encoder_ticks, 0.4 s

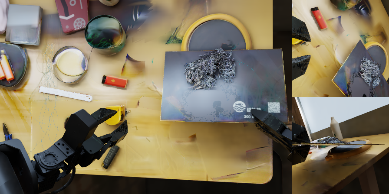R joints 21 -33 15 -87 -109 37 22, 293 -104 85, 60 77 -22, -34 0 -94, 2. L joints 0 84 -47 -132 62 26 17, 278 228 107, 40 -34 -85, -64 -77 0, 31. Camera 300 -2 863, 4 21 -98, 1 -98 -21
2288,1675,2223,1061,812,2468,2295,2,2042,3003,1513,543,2756,2344,2244,31

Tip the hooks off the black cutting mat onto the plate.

2295,1668,2216,1044,786,2474,2260,0,2042,3003,1513,543,2756,2344,2244,30
